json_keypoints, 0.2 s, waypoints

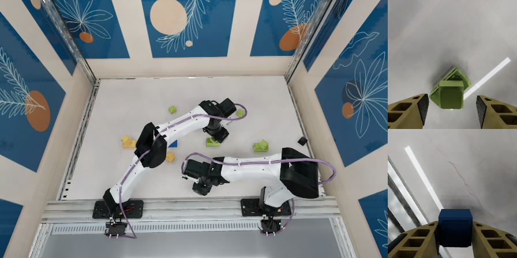R 88 -37 41, 10 20 -97, 90 -44 0, 31. L 308 -114 83, 16 -18 -97, -70 -71 1, 54. Camera -176 -5 939, 52 -1 -86, -2 -100 0
{"right": {"points": [76.2, -60.8, 157.6, 64.9, -25.5, 40.6, 110.7, -48.1, 40.5]}, "left": {"points": [288.8, -92.8, 199.1, 282.4, -140.4, 83.1, 334.2, -88.1, 82.2]}}

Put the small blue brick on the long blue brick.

{"right": {"points": [104.2, -45.9, 181.5, 96.8, -11.8, 64.4, 136.8, -34.2, 64.4]}, "left": {"points": [306.8, -63.1, 247.8, 300.4, -110.8, 131.9, 353.4, -59.3, 131.3]}}
